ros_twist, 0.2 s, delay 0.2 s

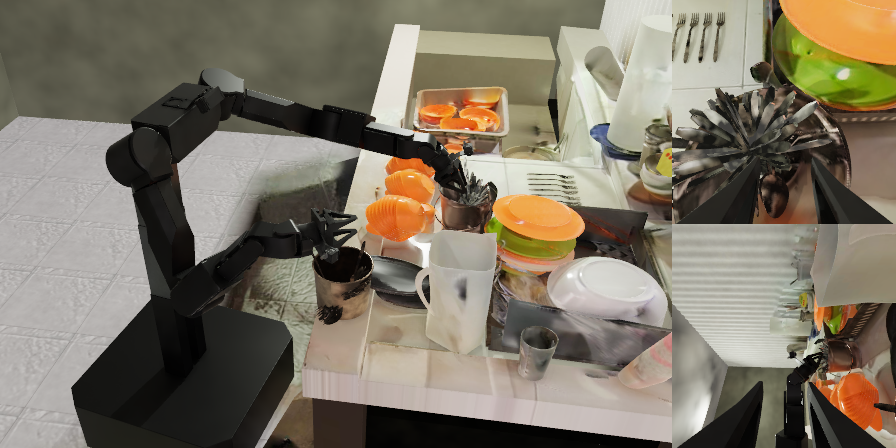R 548 -163 296, 73 68 1, 1 1 -100, 36. L 721 352 145, 69 10 -71, 14 -99 0, 39. Camera 965 -1397 1189, -29 77 -56, 94 35 0

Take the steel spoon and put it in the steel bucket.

right_twist: {linear: {x: 0.000, y: 0.000, z: 0.000}, angular: {x: 0.00, y: 0.00, z: 0.00}}
right_gripper: {position: 0.036}
left_twist: {linear: {x: -0.035, y: -0.013, z: 0.144}, angular: {x: -0.07, y: 0.02, z: -0.04}}
left_gripper: {position: 0.040}
